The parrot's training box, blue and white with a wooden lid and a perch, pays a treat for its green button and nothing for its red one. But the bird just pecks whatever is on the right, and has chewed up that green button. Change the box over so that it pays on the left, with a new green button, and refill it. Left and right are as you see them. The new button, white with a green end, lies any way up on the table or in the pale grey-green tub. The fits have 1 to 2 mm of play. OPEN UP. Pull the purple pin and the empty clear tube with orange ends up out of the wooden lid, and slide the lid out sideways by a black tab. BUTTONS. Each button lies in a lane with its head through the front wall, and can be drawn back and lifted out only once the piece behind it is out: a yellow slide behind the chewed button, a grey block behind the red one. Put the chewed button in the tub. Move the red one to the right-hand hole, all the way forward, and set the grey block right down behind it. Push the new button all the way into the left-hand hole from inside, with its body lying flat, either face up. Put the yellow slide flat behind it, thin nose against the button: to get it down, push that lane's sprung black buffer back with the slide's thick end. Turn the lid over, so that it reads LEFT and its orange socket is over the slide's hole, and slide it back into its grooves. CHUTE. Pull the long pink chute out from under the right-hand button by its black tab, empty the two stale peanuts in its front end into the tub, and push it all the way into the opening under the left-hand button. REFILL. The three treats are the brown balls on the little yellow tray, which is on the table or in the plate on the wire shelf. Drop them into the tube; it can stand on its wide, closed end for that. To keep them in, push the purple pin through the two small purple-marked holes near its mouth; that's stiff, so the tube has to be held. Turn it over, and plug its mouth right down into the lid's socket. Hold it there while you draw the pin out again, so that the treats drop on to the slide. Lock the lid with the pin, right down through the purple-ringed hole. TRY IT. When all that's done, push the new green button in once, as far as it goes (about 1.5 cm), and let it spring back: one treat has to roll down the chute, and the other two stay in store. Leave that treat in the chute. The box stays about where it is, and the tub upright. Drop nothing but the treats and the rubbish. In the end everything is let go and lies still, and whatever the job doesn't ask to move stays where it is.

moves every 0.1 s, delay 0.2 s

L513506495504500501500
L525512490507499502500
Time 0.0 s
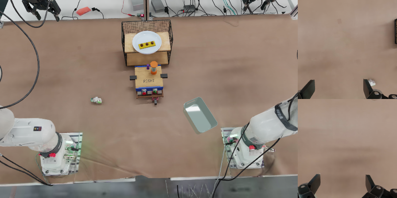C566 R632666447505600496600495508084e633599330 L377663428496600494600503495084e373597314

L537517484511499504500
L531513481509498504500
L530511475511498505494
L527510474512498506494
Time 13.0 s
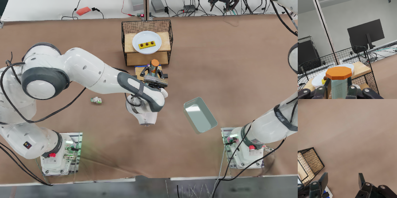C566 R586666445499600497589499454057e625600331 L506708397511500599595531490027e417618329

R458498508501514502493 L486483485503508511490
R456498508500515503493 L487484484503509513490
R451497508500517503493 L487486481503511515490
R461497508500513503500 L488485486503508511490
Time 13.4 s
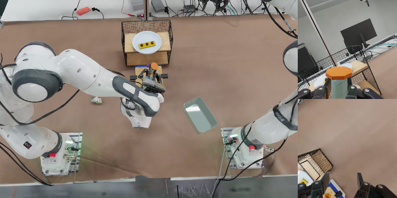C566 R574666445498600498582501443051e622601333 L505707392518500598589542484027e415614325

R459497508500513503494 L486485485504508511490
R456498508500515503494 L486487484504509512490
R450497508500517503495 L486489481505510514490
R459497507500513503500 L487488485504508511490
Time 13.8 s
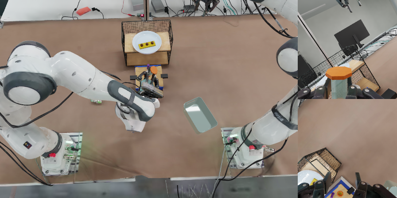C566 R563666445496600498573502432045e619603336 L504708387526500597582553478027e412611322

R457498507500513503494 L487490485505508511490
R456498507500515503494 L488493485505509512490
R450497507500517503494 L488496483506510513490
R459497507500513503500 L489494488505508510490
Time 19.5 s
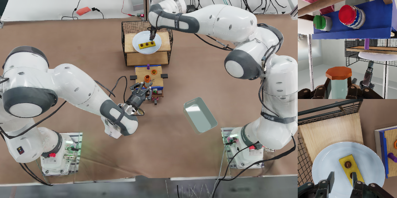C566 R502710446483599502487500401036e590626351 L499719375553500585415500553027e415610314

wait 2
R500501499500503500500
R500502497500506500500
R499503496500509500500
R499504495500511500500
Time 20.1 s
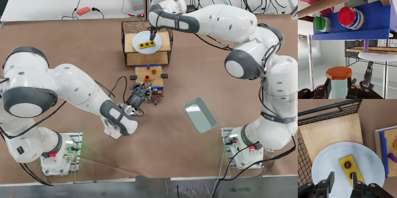C566 R502711445483599502486500401036e590626351 L499719375553501585415500553027e415610314

R500504497501508500500
R501503499501505500500
R502502500
R503502501
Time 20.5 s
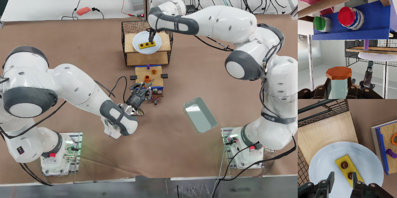C566 R502712444483598503477499403036e590625350 L499719375553500585415500553027e415610314

R502501502
R501502502
R501506502
R501512502
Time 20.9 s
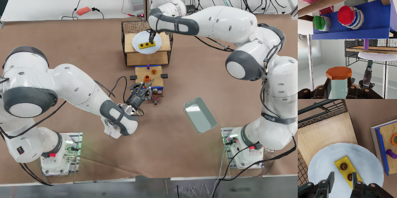C566 R502713444483598503476499403036e590625349 L499719375553500585415500553027e415610314

R500511502
R500512502
R499512503
R498512503
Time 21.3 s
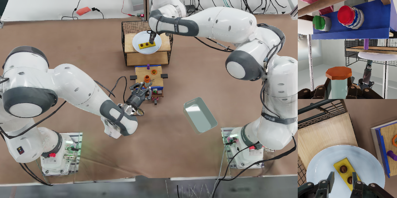C566 R503715443483599504476499403036e590625349 L499719375553500585415500553027e415610314

R498510503
R497510504
R497511504
R496512505
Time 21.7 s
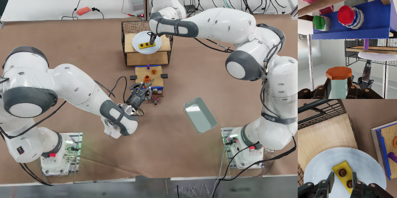C566 R503717443483599503475499403036e590625349 L499719375553500585415500553027e415610314

R496513505
R496511506
R496509506
R495507506
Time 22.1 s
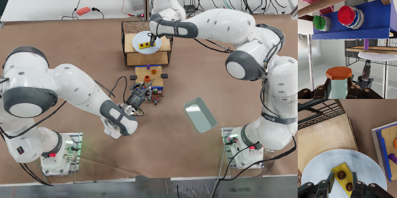C566 R504719443483599503475499403036e590625349 L499719375553500585415500553027e415610314

R495506506
R495505507
R495505507
R496505506501499500465
R496504506501499500465
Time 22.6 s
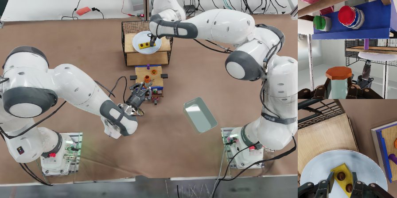C566 R503720443483599504475499403036e590625349 L499719375553500585415500553027e415610314

R496502505500499500465
R498502504500499499480
R499502503500499499484
R500502501500499499484
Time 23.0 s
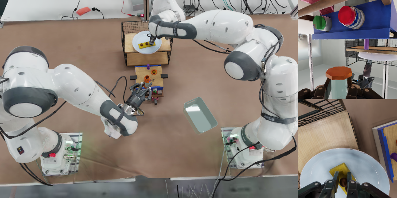C566 R502720444483598504475500403017e589626349 L499719375553500585415500553027e415610314

R502502499499499499484
R503502498
R503502498
R503502498
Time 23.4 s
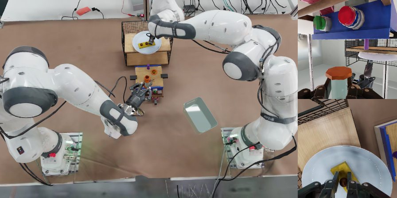C566 R502720445483598505476501403017e589627350 L499719375553500585415500553027e415610314

R503502498
R503502498
R503502498
R503502498
R502502498
R502501499
R502501499
R502501499
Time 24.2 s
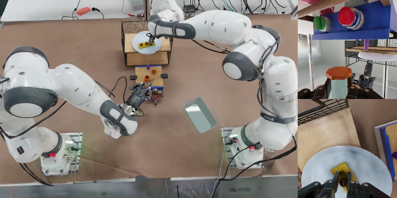C566 R502720444483598504476500403017e588627350 L499719375553500585415500553027e415610314

R502501499
R502501499
R502501499
R502501499
R502501499
R502501499
R502491499
R502480499
R501465499
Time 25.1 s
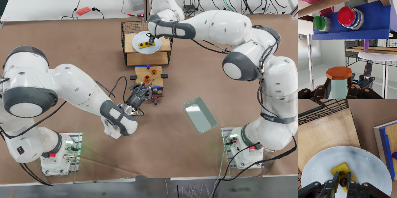C566 R502720444483599504476500403017e588627350 L499719375553500585415500553027e415610314

R499450501
R496436502
R496427501502501502490
R497441501503501502490
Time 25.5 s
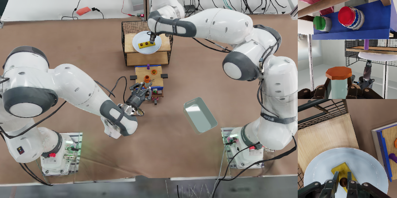C566 R503716444485599502476498403017e589627350 L499719375553500585415500553027e415610314

R497459501503501502490
R497476501503501502490
R497485501
R497487501
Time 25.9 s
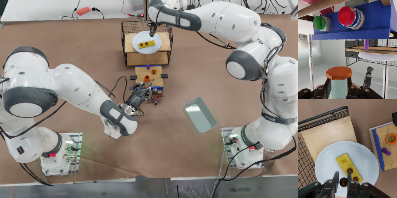C566 R503703444484599502477498403017e590624349 L499719375553500585415500553027e415610314

R497487501
R497487501
R498488501
R498491500
R499496500
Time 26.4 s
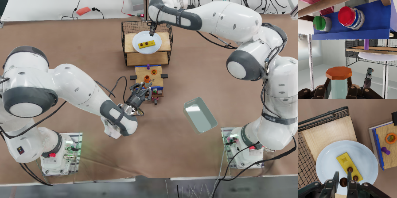C566 R503701444484599503477499403017e591624348 L499719375553500585415500553027e415610314

hold
R501504499
R502504499
R501504499
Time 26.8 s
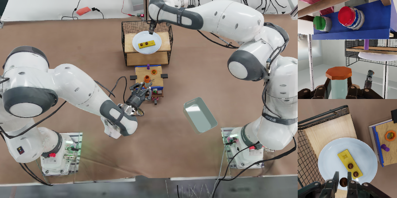C566 R502699444483598504476500403017e591623348 L499719375553500585415500553027e415610314

R501502499
hold
hold
hold
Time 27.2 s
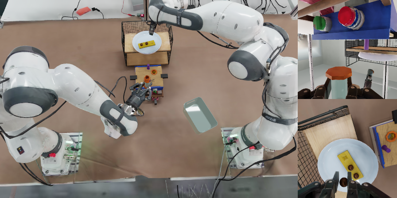C566 R502700444483598504476500403017e591623348 L499719375553500585415500553027e415610314

hold
R498498494499498500490e500498498
R492495479499492500490e501492492
R483490456499482500490e504483482
R476485429499471499490e507473471
R474481405499462499490e513464461
R477479388499456499490e519459453
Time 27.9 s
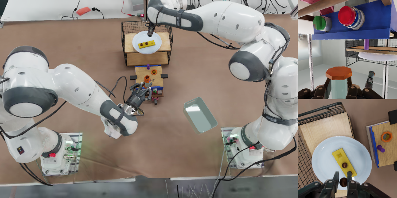C566 R499699438483598503485500401017e591621345 L499719375553500585415500553027e415610314

R485480378499452500490e526457449
R496482377500451500490e531459449
R506486383500453500490e535463452
R512490397500457500490e535469458
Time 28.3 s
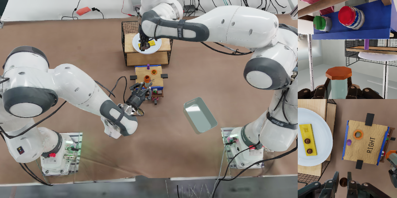C566 R489693405484598494528499404017e595611333 L499719375553500585415500553027e415610314

R515494418500465501490e531477467
R514497447500475501490e523485478
R510499475500485502490e514492489
R505500494500492502490
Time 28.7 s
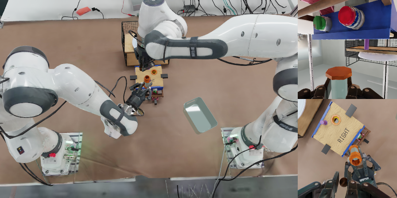C566 R492689372488599489565499424017e604602321 L499719375553500585415500553027e415610314

R501501504500496502490
R499500506
R498499506
R498498506
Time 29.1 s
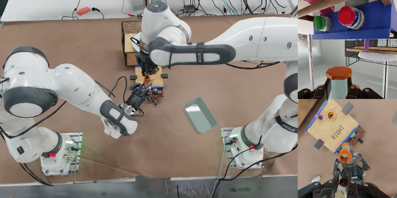C566 R494689367489599488571499429017e608600318 L499719375553500585415500553027e415610314

R498498506
R497498504
R497498502
R496498500
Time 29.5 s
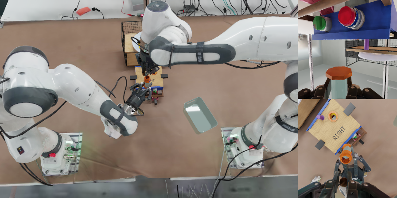C566 R494690368489599489572500431017e608600318 L499719375553500585415500553027e415610314

R496498499
R496498499
R497499500
R498500500
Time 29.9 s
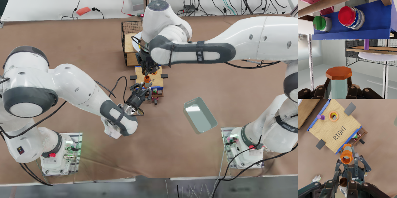C566 R494689369488599488572501431017e608600319 L499719375553500585415500553027e415610314

hold
hold
R499502500
R499502500
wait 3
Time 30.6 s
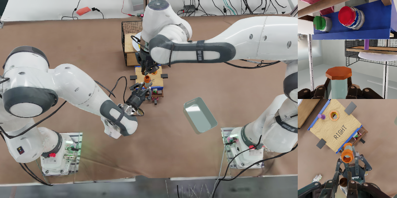C566 R494689369487598488572501430017e608600319 L499719375553500585415500553027e415610314

hold
hold
hold
hold
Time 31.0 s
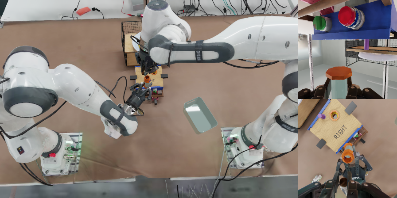C566 R493689369488598488572500431017e607600319 L499719375553500585415500553027e415610314

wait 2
R505506503
R509512506
R513517508
R515520508
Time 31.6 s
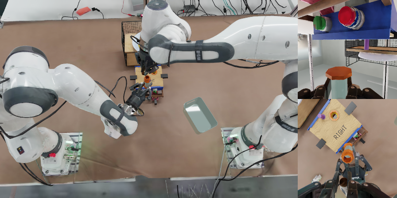C566 R494689369488599488572500431017e607600319 L499719375553500585415500553027e415610314

R512517506
R509516505
R507515504
R505515503
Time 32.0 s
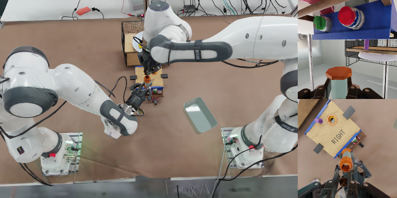C566 R497694371490599487572498431017e607601320 L499719375553500585415500553027e415610314

R505513503
R503512502
R503512502
R502513502
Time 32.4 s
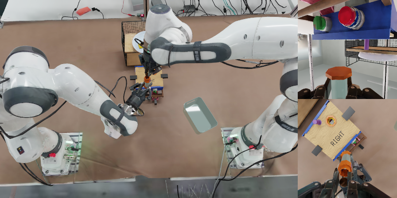C566 R498697372490599487572498431017e607601320 L499719375553500585415500553027e415610314

R502513502
R502510502
R502508502
R502505502
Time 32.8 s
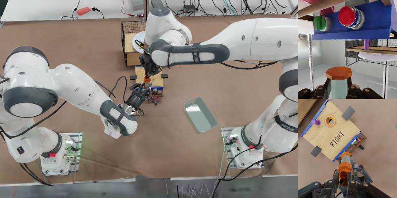C566 R498699372490599487572498431017e606601320 L499719375553500585415500553027e415610314

R502504502
R502504502
R502504502
R503503500
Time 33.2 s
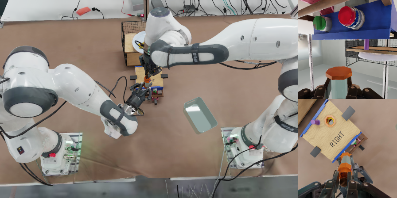C566 R498700372490599487572498431017e606601320 L499719375553500585415500553027e415610314

R503501499
R502499497
R502497497
R502496497
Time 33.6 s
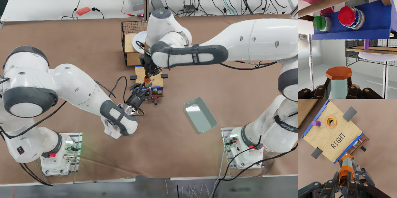C566 R498702373488599488572500430017e606601321 L499719375553500585415500553027e415610314

R502496498
R502497498
R502499499
hold
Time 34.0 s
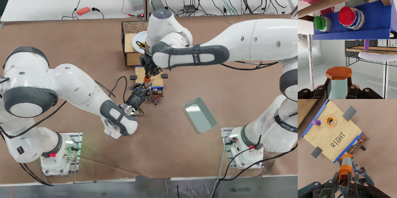C566 R498701372488598488572500431017e607601320 L499719375553500585415500553027e415610314

hold
hold
hold
hold
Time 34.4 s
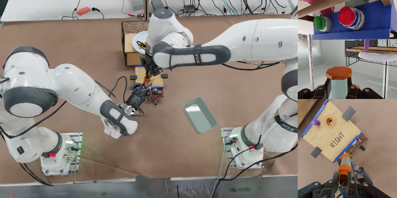C566 R499701372488598488572500431017e608600320 L499719375553500585415500553027e415610314

hold
R499500501500500500515
R499500501500500500515
R499500501500500500515
R499500501500500500509
hold
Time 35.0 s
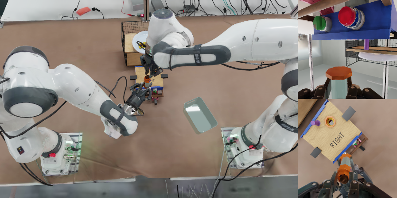C566 R499701372488598488572500431028e608600320 L499719375553500585415500553027e415610314

hold
hold
hold
hold
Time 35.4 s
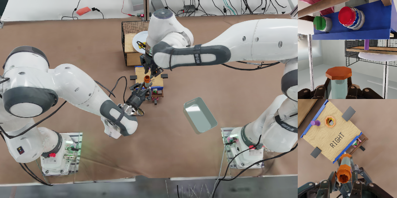C566 R499701372488598488572500431032e608600320 L499719375553500585415500553027e415610314

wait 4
R499478503
R499457506
R500454519499505499500
R503460531499511497500
R504474533499513496500
R504489539500516495500
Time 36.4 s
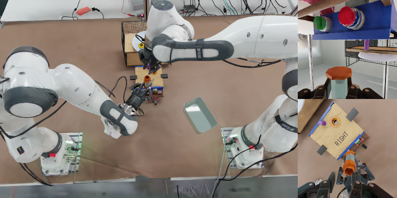C566 R497692375486598488571502429032e608600320 L499719375553500585415500553027e415610314

R500500543500518495500
R498505541500517494500
R498507545500517494500
R498506548500518493500
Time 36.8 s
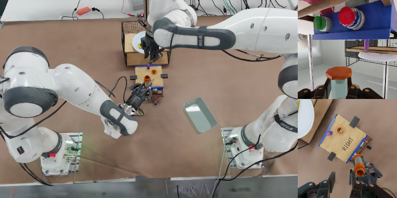C566 R498685386484598490559501419032e607601323 L499719375553500585415500553027e415610314

R499504545501517493500
R499503547501518493500
R499502549501519494500
R500502544501518494500
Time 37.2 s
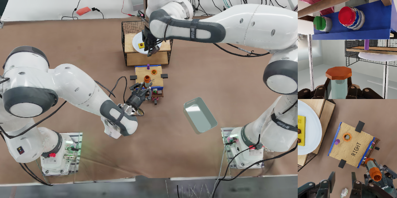C566 R497686398485598491545499411032e602605328 L499719375553500585415500553027e415610314

R500503547501518494500
R500505548501519494500
R499505544501517494500
R499507546502518494500
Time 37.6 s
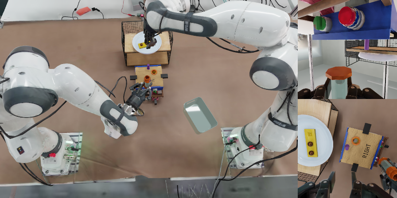C566 R496686411485599493528498404032e597610333 L499719375553500585415500553027e415610314

R498509548501519495500
R498508543501518495500
R498513544501519495500
R497518544501520496500
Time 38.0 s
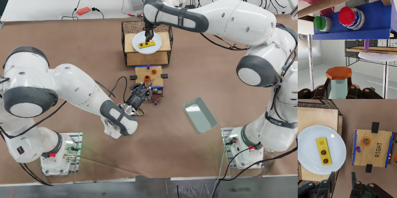C566 R496688424486599496511498401032e592617340 L499719375553500585415500553027e415610314

R496519538501518496500
R496529531501518496500
R496534523500518497500
R496535516500517497500
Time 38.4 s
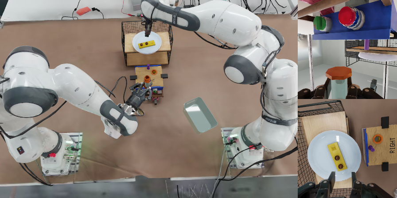C566 R496692436487599500493499400032e587625346 L499719375553500585415500553027e415610314

R496524511501513498500
R496520508501508499500
R496517505502505499500
R496516504501503499500
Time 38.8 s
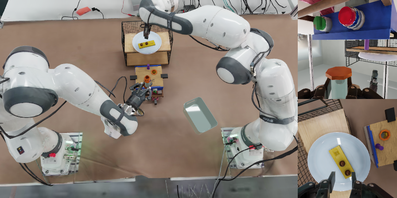C566 R496702440490599501479498402032e584631349 L499719375553500585415500553027e415610314

R497517502
R498516502
R499515502
R499514501
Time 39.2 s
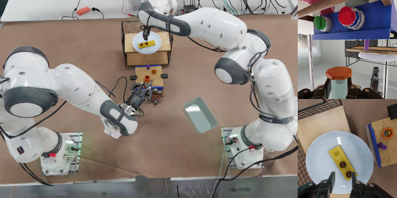C566 R495706441490599501477499403032e583633350 L499719375553500585415500553027e415610314

R500514501
R500514500
R500511500
R500509500
